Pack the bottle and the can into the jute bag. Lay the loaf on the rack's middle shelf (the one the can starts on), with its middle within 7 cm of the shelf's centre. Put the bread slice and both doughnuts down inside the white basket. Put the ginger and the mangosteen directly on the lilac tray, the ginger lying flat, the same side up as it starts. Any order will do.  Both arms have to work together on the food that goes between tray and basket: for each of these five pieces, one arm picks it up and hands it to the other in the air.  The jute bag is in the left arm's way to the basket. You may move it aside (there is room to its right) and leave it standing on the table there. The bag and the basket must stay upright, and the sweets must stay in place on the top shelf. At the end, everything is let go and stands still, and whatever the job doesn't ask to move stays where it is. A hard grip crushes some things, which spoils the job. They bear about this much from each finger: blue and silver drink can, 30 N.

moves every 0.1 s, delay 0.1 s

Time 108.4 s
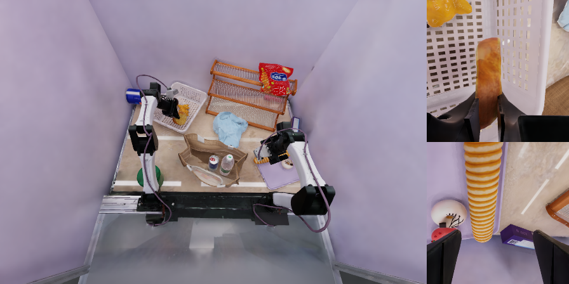C563 R596708346495598519463481591078 L458717404559577526579453461013

R510510495499501495500 L504532501495497500490
R509511493498501495500 L504530500494497500490
R509509493498501495500 L503526501495497500490
R509507492498501495500 L503525502496497500490
R509506492498501496500 L502525501495497500490
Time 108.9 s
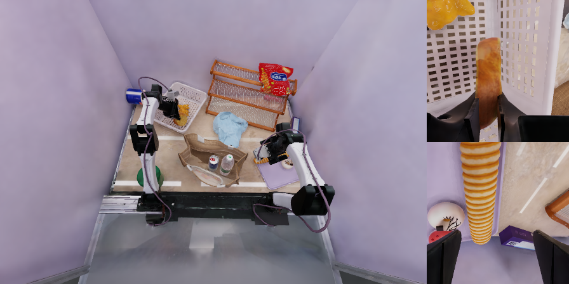C563 R597710347495598520463480591078 L459721404559577526579453462013

R509506492498501496500 L502523500495498500490
R509506491498501496500 L502520500496498500490
R509506491497501496500 L502520500495498500490
R509506491497501496500 L502520500495498500490
R508505491497501496500 L502520499495498500490
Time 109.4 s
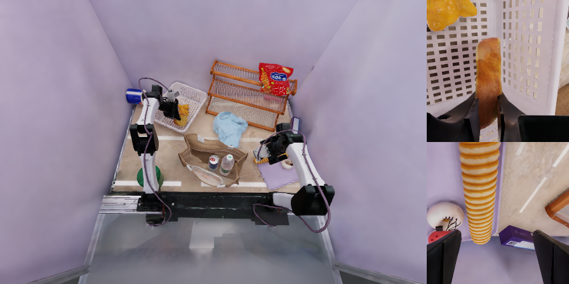C563 R597710347496598521463479591078 L459722405559577526579453462013

R508505491497500496500 L502520499495498500490
R508505491497500496500 L502520499495498500490
R508505491497500496500 L502520499495498500490
R508505491497501496500 L502520499495498500490
R508505491497501496500 L502519499495498500490
R508505491497501496500 L501517498495498500490
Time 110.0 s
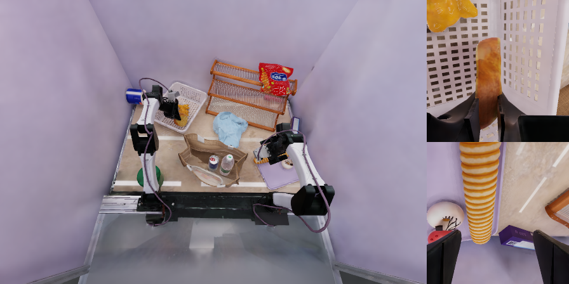C563 R597710347496598520463480590078 L459724405558577526579452463013

R507505492498501496500 L500510499497498500490
R507505492498501496500 L500503500
R506504492498501497500
R506503493498501497500
R506503494498501497500
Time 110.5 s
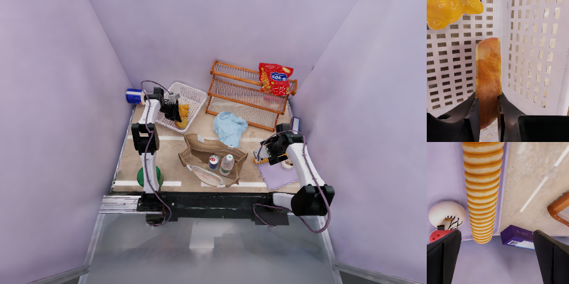C563 R597711347497598520463480591078 L460727404558578524580451465013

R506503494498501497500
R506503494498501497500
R506503494498501497500
R506503494498501497500 L500498500
R505503494498501497500 L500498500
R504503494 L500498500
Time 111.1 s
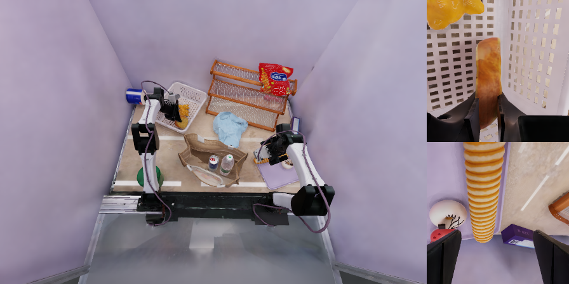C563 R598711346498598520463481591078 L460727404558578524580451466013

R502502496 L500498500
R501501497 L500498500
R501501497 L500498500
R500501497 L500498500
R500505498499500502500 L500498500500501500525
R500509499498501503500 L500498500500501500525
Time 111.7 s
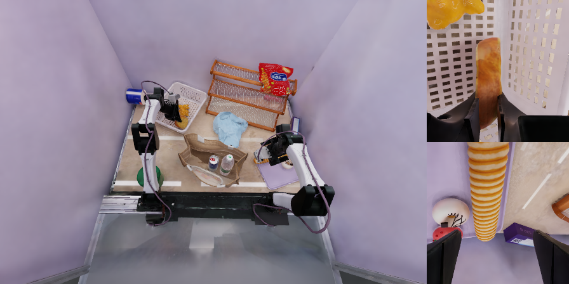C563 R599711346500598519463482591078 L460728404558578524580451466013

R498519501497502508500 L500498500501501500521
R495526505496503512500 L500497500
R493535507495503515500 L500498500
R491540509495503516500 L500498500
R490538509497501514500 L500498500
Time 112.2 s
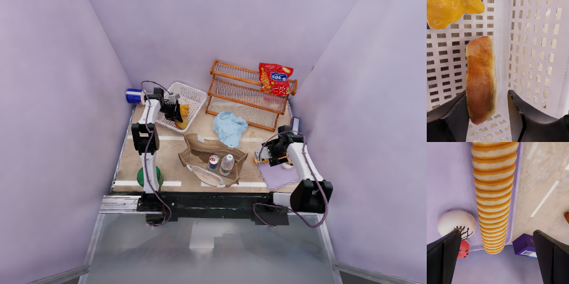C563 R600719345493599514469484594078 L460728404558578524580451466036

R490534509499500511500 L500497500
R491522508500499508500 L500497500
R492520507501499506500 L500498500
R493518506501499505500 L500498500
R494520503500499504500 L500497500
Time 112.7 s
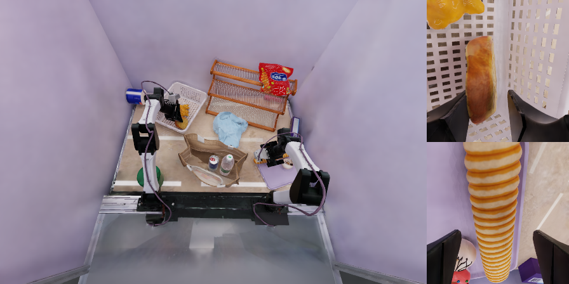C563 R599729347485598512472484595078 L460728404558578524580451466036

R495519502500499504500 L500498500
R495516503500500503500 L500498500
R495515503500500503500 L500498500
R495514503500500503500 L500498500
R495513502499499503500 L500497500
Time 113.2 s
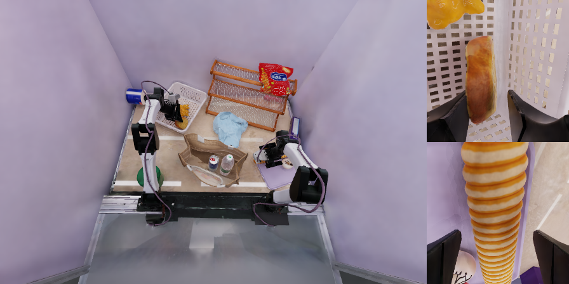C563 R599733347484598513472483595078 L460728404558578524580451466036

R495512501499499503500 L500498500
R495512501499499503500 L500498500
R495511500499500503500 L500498500
R495509500498500503500 L500498500
R495507500499500503500 L500498500
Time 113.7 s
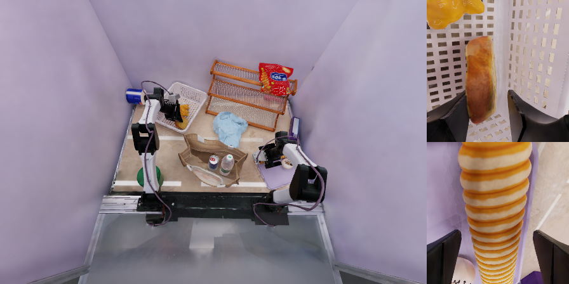C563 R599736347484598513472482594078 L460728404558578524580451466036

R495506500498499503500 L500498500
R495505500499499503500 L500498500
R494505499498500503500 L500498500
R494505499498500503500 L500498500
R495505499498500503500 L500498500
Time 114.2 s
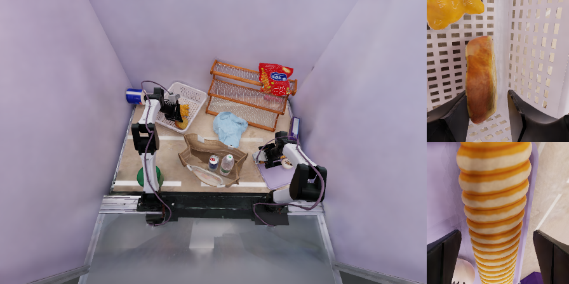C563 R599736347484598514472482594078 L460728404558578524580451465036

R494505499498499503500 L500498500
R494505499498499503500 L500498500
R494505499498499503500 L500498500
R495505499498500503500 L500498500
R495505499498500503500 L500498500
R495504499499500503500 L500498500
R495503500 L500498500
R495503500 L500498500
R496503499 L500498500
R496503499 L500498500
R496503499 L500498500
R496503499 L500498500
R496503499 L500498500
R496503499 L500498500
R496503499 L501498501
R497503499 L500498501
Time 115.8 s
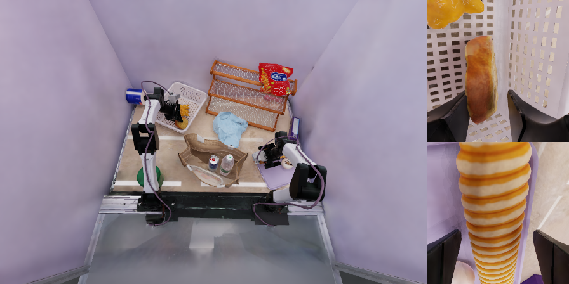C563 R599737347483598513472483594078 L459728404558578524580451465036

R497502499 L500498501
R498502499 L500498501
L501498501
L501498501
R499501500499500500460 L493496498499498498500
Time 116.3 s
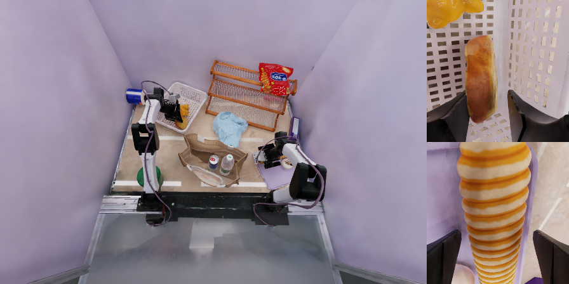C563 R598737347482597513472482594078 L459728404558578524580451465036

R499501500499500500460 L487494495497497497500
R499501500499500500460 L479486493498497496500
R500500500500500500460 L470478492499496495500
R500500500500500500460 L465473495502496497500
R500500500500500500460 L466469495504497500500
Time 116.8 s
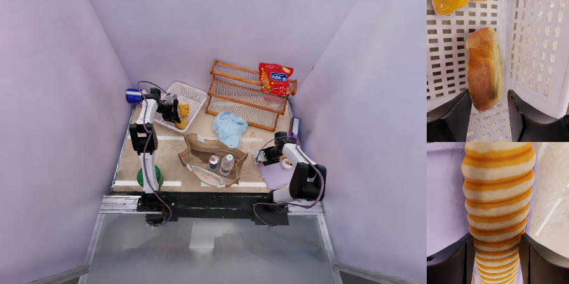C563 R598738347482597513472483594043 L455726402559577523580448469036

R500493502501500500460 L480462498506500502500
R500487504502500500490 L494457499506503503500
R500478506504500500490 L507460504506502505540
R501469508505500499490 L514468505504499506540
R497458508506498499490 L516488510502493509537
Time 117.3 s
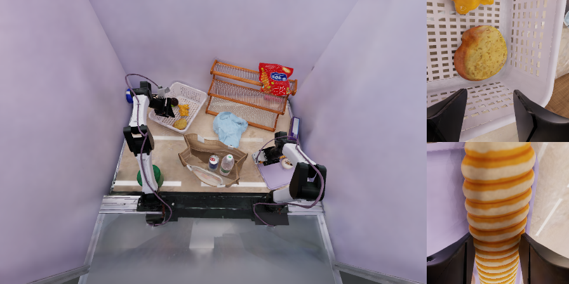C563 R598737347481597512472483595043 L448713404558576530581452466062

R494452507505497499490 L516500516502487512511
R493449503504496498490 L512499529507481515507
R493450498502496497490 L507496540512477517500
R495453501502498496490 L504496548515475518500
R498456506503500495490 L502500549515474519500
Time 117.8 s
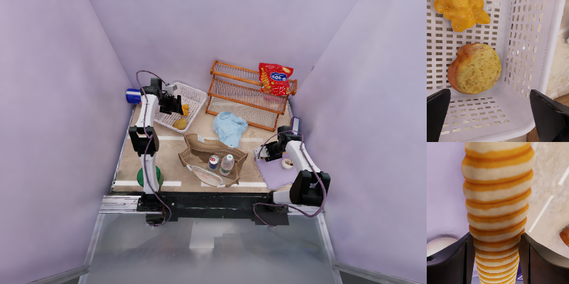C563 R596723349481597516470479593043 L457712409543582538590465473085

R494460518507504496490 L501504545513474517500
R490464527511506497490 L499507541512475516500
R487469529512507498490 L496509538510477514500
R486469534514509499490 L495512538510479513500
R485467540517511499490 L495516538509480512500
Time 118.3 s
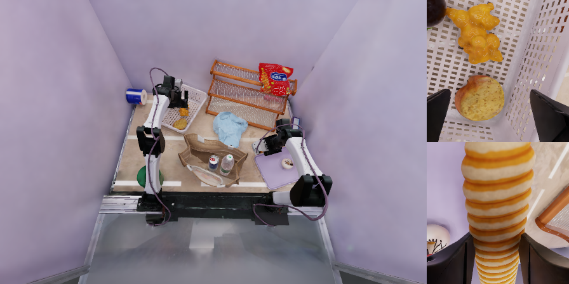C563 R592713355483596522471474592043 L461711419520582554598484487085

R483464545520512499490 L497520535508480512500
R489470536517510499490 L496518528506484509500
R489469537517511500490 L496519524506486508500
R488467540518511500490 L494521521506488507500
R482462546521512500490 L494524523506488507500
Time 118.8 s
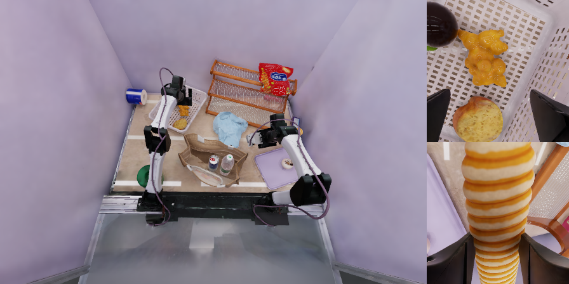C563 R586706365485592537480461590043 L463714427503579561600496501085

R475461548523512501490 L495527521505490505500
R473463548523513502490 L497531517504492504500
R475466544522513502490 L497527514503493503500
R473468544521514502490 L496521512504494502500
R470468543522514502490 L496514512504494502500
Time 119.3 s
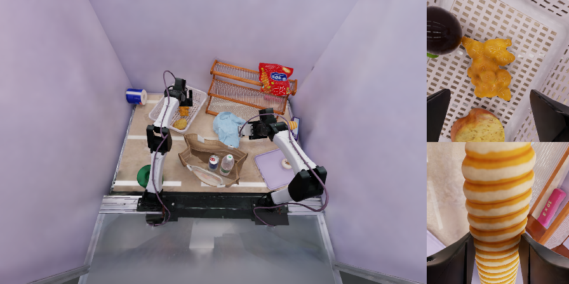C563 R575701377488585552488447584043 L462719430497578563600500505085

R469467542522513502490 L496514510503494502500
R468466543522513503490 L496510509503494502500
R469465543522514503490 L496510509503495502500
R470464543522514503490 L497510509503495501500
R468464542523514503490 L497510509503495501500
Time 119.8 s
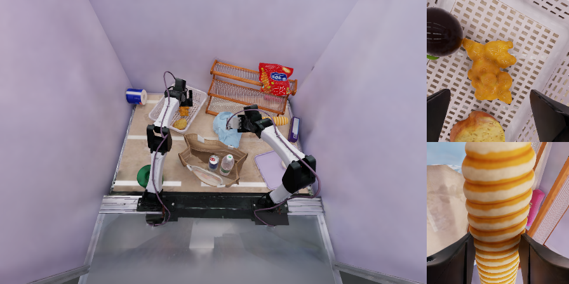C563 R562699388493577563495436577043 L462720431496577563600500506085

R468464541523514503490 L497510509503495501500
R469463540523514503490 L497511509503495501500
R469461541523513503490 L497511508503495501500
R470460539523513503490 L497511508502495502500
R473460536522512503490 L497511507502495502500
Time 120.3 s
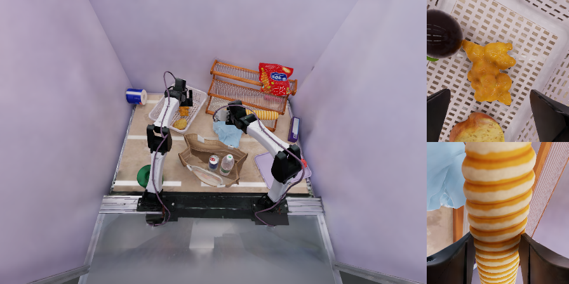C563 R548697400500567574501426567043 L462720431496577564600500506085

R480463528520511503490 L497510507502495502500
R487466526517509503490 L497510507502495502500
R493468525516509504490 L497510507502495502500
R494469525515508504490 L497510507502495502500
R495470522514507504490 L497510507502495502500
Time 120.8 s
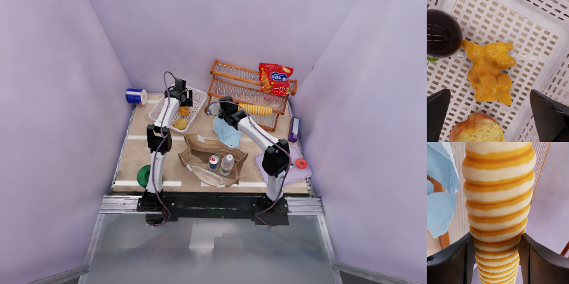C563 R541694408504559580504419559043 L462720431496577564600500506085

R496471519513506503490 L497510507502496501500
R497471516512506503490 L498510506501497501500
R499472516512506503490 L498509504
R501473516511505503490 L498507502
R503474516510505503490 L499504502
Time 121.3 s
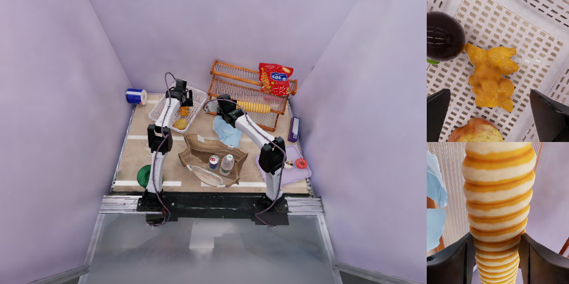C563 R539694413505556583506417556043 L461722432493576564600501510085

R504474516510505503490 L500501502
R503474513510504503490 L500501502
R504474511510504503490 L500501502
R505474510509504502490 L500501502
R505475510509504502490 L500501502
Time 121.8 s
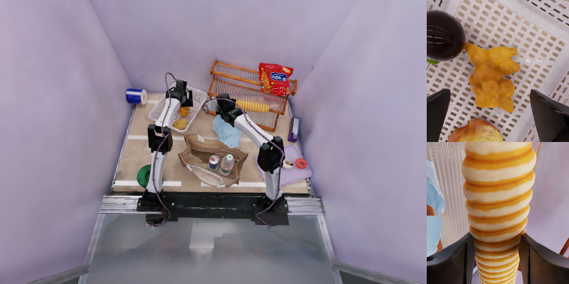C563 R538694415505555583506417555043 L461722432492576564599502510085

R505475509509504502490 L500501502
R505475509509504502490 L500501502
R505475509509504502490 L500500502
R505475509509504502490 L500499502
R505475509509504502490 L500498502
R505476509509504502490 L500498501
R504480507507504502490 L500498501
